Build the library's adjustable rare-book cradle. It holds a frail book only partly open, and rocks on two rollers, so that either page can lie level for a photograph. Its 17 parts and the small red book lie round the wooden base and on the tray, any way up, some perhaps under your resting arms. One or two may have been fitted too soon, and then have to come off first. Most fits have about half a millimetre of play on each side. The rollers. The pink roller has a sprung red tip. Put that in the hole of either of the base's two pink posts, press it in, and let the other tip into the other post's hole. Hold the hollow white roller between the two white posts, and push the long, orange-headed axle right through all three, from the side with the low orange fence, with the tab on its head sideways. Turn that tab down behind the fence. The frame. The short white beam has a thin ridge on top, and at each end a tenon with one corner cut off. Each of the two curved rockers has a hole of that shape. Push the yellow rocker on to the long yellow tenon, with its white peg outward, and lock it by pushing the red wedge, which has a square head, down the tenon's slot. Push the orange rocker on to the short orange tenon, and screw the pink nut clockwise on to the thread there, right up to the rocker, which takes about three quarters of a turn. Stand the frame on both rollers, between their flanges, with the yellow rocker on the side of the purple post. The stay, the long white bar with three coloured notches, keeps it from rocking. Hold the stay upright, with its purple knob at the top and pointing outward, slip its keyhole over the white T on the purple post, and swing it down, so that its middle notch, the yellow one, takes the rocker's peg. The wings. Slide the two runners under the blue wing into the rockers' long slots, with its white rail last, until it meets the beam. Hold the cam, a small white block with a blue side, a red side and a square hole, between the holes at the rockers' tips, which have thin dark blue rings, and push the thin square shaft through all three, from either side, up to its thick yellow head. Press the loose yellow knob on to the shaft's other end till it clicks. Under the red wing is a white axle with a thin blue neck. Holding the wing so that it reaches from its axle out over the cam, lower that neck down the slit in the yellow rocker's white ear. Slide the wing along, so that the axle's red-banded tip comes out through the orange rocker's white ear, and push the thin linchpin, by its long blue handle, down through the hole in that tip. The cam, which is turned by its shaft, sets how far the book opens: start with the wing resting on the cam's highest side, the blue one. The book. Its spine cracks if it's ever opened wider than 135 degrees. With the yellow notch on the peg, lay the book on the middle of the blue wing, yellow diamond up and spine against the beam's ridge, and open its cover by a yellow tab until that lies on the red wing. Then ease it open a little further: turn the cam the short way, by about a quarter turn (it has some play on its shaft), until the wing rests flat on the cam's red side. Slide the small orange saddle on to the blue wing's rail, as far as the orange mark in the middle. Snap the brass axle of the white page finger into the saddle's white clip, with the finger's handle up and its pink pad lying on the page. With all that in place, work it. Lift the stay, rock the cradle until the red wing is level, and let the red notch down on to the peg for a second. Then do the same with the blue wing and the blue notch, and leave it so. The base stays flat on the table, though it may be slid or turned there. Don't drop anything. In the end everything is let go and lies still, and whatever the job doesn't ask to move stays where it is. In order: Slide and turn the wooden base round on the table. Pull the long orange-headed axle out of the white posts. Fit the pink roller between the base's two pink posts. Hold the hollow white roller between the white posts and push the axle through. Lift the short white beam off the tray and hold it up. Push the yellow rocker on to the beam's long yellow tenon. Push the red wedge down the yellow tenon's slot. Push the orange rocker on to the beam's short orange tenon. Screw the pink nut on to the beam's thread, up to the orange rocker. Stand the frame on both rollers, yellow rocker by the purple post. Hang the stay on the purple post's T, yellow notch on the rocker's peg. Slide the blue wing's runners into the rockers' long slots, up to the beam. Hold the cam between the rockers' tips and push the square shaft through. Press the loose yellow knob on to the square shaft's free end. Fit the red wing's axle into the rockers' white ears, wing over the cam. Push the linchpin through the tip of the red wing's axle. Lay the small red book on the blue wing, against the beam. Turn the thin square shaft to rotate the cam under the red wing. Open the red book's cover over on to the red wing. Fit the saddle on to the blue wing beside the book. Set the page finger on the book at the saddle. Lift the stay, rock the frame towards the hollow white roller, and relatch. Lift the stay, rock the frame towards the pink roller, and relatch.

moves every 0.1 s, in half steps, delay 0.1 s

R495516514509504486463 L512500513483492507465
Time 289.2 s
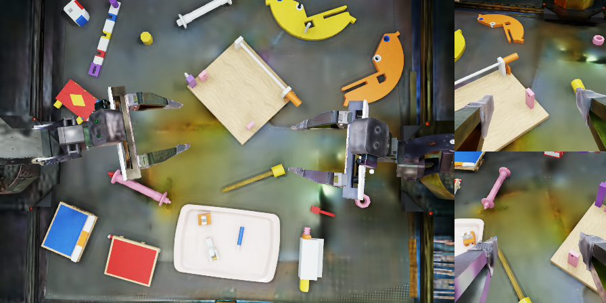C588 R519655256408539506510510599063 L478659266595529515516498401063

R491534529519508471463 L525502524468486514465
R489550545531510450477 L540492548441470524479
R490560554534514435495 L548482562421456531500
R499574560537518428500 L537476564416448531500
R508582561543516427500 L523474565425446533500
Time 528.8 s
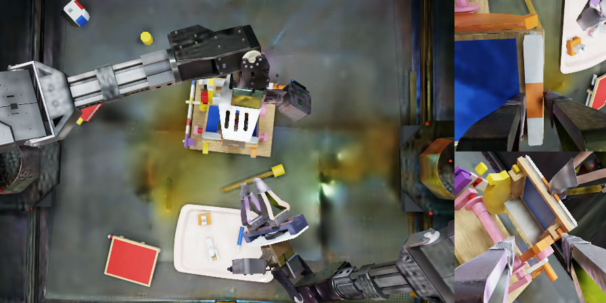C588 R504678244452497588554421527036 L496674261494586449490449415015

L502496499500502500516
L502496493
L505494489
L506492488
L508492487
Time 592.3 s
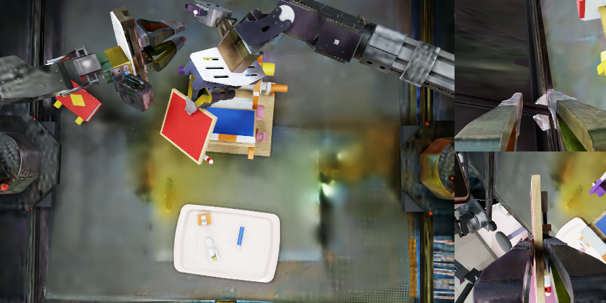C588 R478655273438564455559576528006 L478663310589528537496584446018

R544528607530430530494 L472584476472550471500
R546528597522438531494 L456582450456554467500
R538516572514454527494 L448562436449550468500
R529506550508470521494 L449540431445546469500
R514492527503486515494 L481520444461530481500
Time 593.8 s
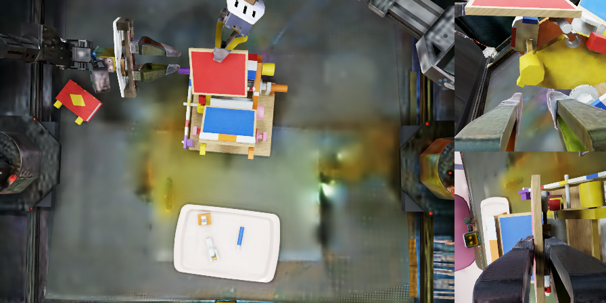C588 R489663294451562439513575565006 L473680300600501490492560421018

R500496500 L499498496
R501496502 L499498496
R501496502
R500496500
R500496500
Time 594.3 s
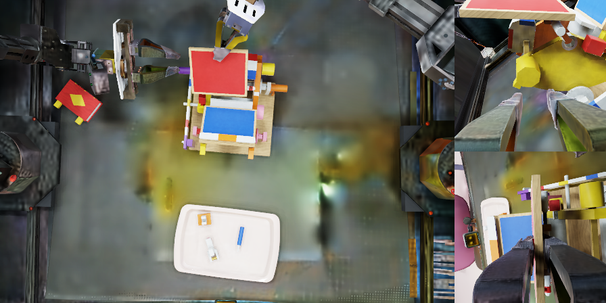C588 R489663295451562439513575565006 L473681299599501490491560420018

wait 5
L521498502500500500514
L541498502500500500514
L549500499500502500507
L546500499
L532502504
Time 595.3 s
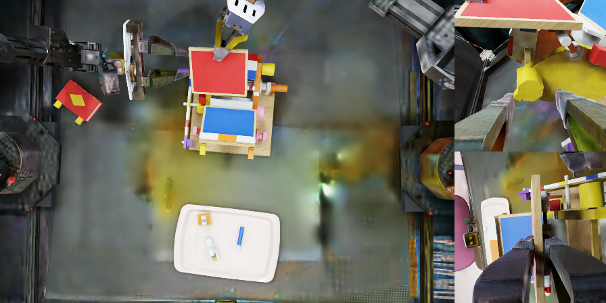C588 R489663295450562439513575565006 L478680299599501489491559420031

L521504505
L514504505
L514502505
L515502504
L515502504
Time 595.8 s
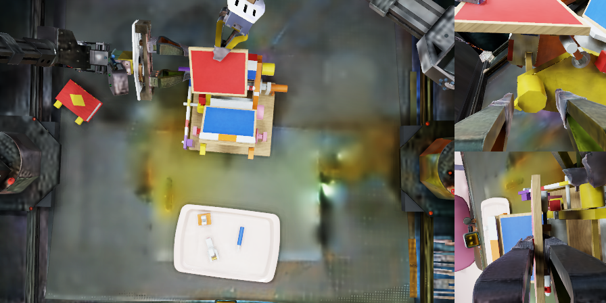C588 R489663295450562439513575565006 L482680299599501489491559420031

L522504503
L530504500
L530502500
L526502501
L515502504
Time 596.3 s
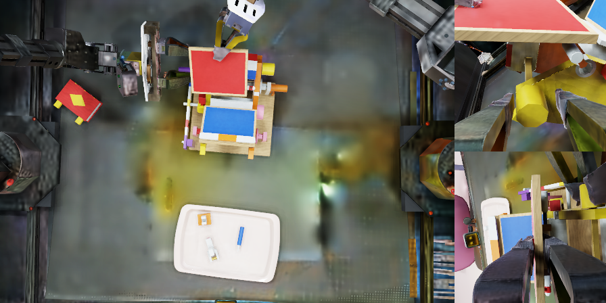C588 R489663295450562439513575565006 L486680298599501489491559420031

L508502504
L506502505
L506502505
L506502505
L506502505
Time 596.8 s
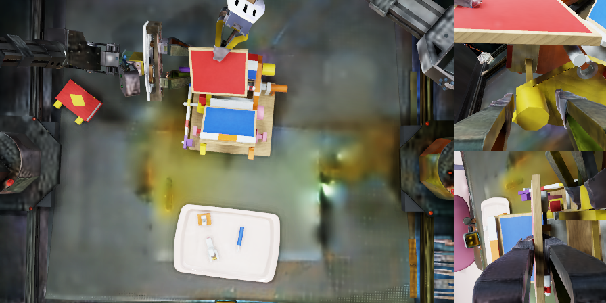C588 R489663295450562439513575565006 L486680298599501489491559420031

L504502502
hold
hold
hold
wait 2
L500500500500500500468
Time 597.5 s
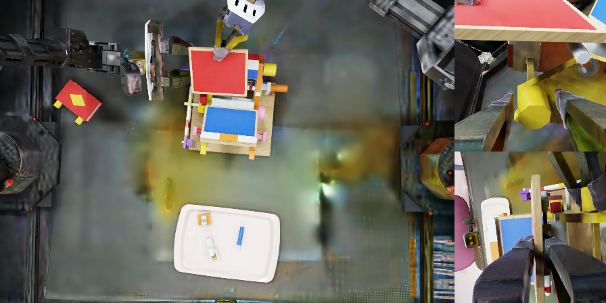C588 R489663295450562439513575565006 L487680299599501489491559420031

L502500499500500500468
L500500500500500500479
L502502499500500500479
L502502499500500500479
hold
R503506500501500504494
R506512501499502506494
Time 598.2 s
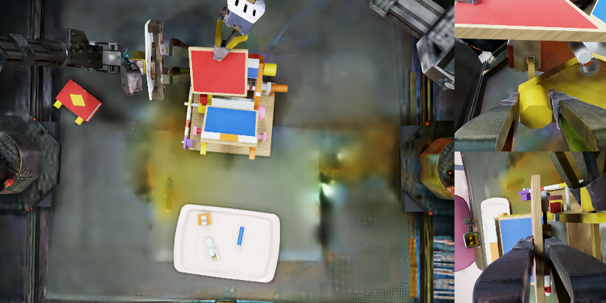C588 R489663295450562439512574566006 L487680299599501490491559420021

R508516501498504507494
R508518501498504504494
R508520501
R505516496
R505514496497500502494
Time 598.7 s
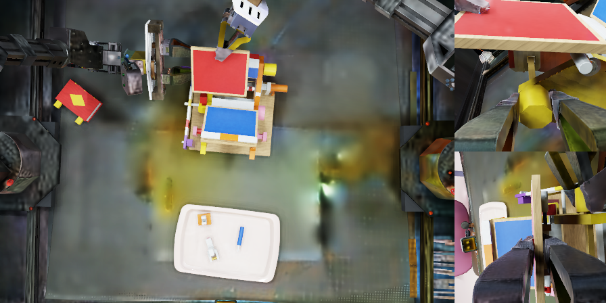C588 R489665295447560440511575566006 L487680299599501490491559420021

R505514496
R506512498
R503510498
R504508499
R504508499
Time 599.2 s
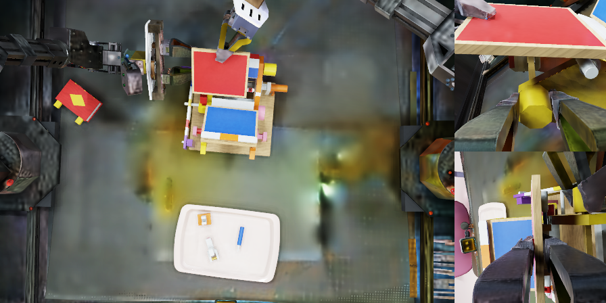C588 R489666295446559440510575565006 L487680299599501490491559420021

R504508499
R503508498
R502506499
hold
hold
hold
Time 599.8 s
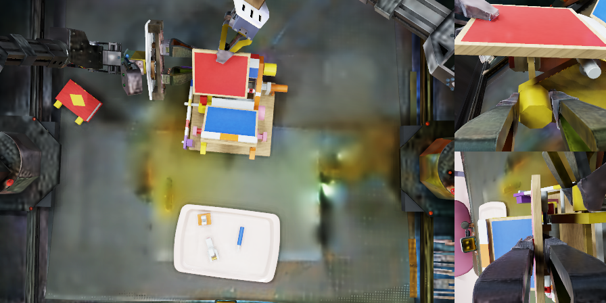C588 R490667295446559440510575565006 L487680299599501490491559420021

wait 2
R501504502
R502506503
R502506503500500503494
R503508500
R501504502
hold
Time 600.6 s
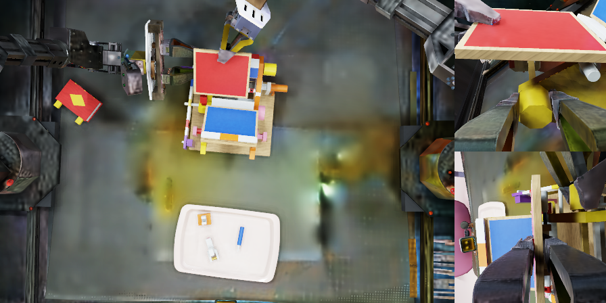C588 R490668295445558440509576565006 L487680299599501490491559420021

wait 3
R499504498
R499508496
R500510497
R500508497
R500508497501500502494
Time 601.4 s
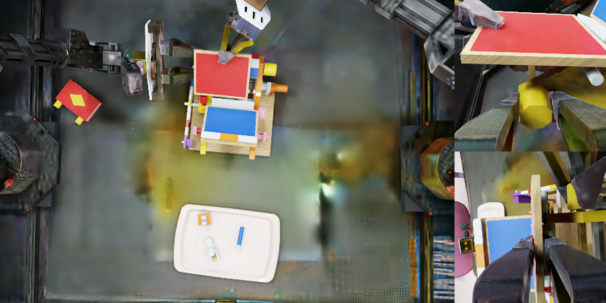C588 R490669295445558440509576564006 L487680299599501490491559420021

R500510497500500503494
R499506498
R502502499501500504494
hold
hold
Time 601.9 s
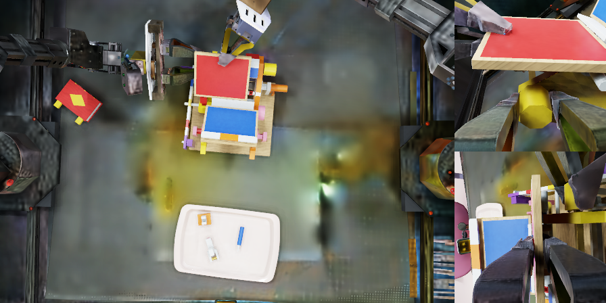C588 R490670294444557440508576565006 L487680299599501490491559420021

hold
hold
hold
hold
hold
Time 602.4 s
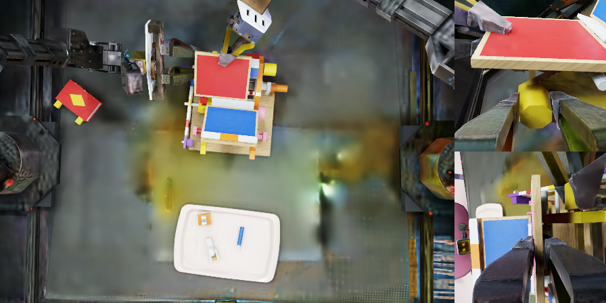C588 R490670294443557440507576565006 L487680299599501490491559420021

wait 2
R503500500
R506500501 L502498499
R504500499
R506500498500500503494
R506500498
R506500501
R507500500
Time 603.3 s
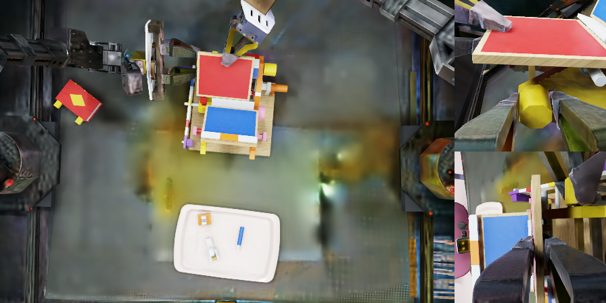C588 R492670294443556440506576565006 L487680299599501490491559420021

R506500498
R507500500
R507502500
R509502499
R509502499
